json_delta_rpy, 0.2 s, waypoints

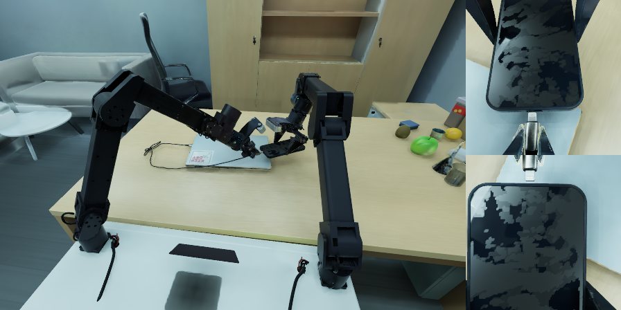R 430 -193 68, -23 34 -91, 86 50 -3, 81. L 379 -101 69, 38 -68 -63, -87 -49 2, 10. Camera -282 -110 532, 80 12 -59, 15 -99 0

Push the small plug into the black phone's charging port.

{"right": {"position": {"x": 3.6, "y": 0.3, "z": 1.0}, "rotation": {"roll": 0.0, "pitch": -1.1, "yaw": -0.4}, "grip": 0.46}, "left": {"position": {"x": 0.0, "y": -0.1, "z": -0.6}, "grip": 0.00}}
